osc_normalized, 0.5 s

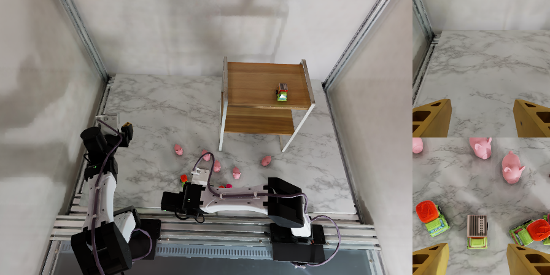R 144 65 96, 60 -7 -80, -10 -100 1, 48. L 336 369 212, 93 -2 -36, -2 -100 0, 49. Camera -127 47 978, 48 0 -88, 3 -100 2

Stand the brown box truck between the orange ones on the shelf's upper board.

[-0.108, 0.088, 0.009, -0.006, -0.355, 0.020, -0.03, 0.000, 0.000, 0.000, 0.000, 0.000, 0.000, -0.08]
